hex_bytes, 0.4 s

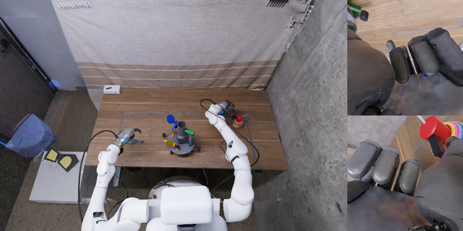R 434 1274 820, 83 49 -25, -29 1 -96, 62, tips -57 -129 234, -57 -201 235, -22 -142 136, 2 -144 130, 17 -149 127. L -240 1193 584, 45 89 8, -27 5 96, 57, tips -79 136 216, -78 204 217, -40 150 120, -16 154 117, 1 158 112. Camera 1402, -1 84 54, 100 2 0

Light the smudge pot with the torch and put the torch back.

8227CC8527647E78415128008008008008008008008008008008008008008008008008008008008008005F1800800800800800800800800800800800800800800800
